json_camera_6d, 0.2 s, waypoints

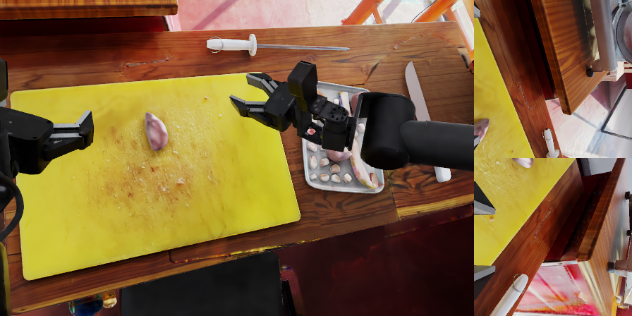R 13 -142 702, -81 -42 42, 56 -78 29, 55. L -263 -79 476, 3 -60 80, 95 26 16, 107. Camera 705, 24 -26 -93
{"right": {"position": [0.013, -0.142, 0.702], "rotation": [-0.204, -0.472, -0.858, 0.557, -0.776, 0.295], "gripper": 0.055}, "left": {"position": [-0.263, -0.079, 0.476], "rotation": [0.300, -0.760, -0.577, 0.953, 0.259, 0.155], "gripper": 0.107}}

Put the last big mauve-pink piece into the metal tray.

{"right": {"position": [-0.036, -0.135, 0.688], "rotation": [-0.135, -0.551, -0.824, 0.653, -0.675, 0.344], "gripper": 0.056}, "left": {"position": [-0.263, -0.079, 0.476], "rotation": [0.300, -0.760, -0.577, 0.953, 0.259, 0.155], "gripper": 0.107}}
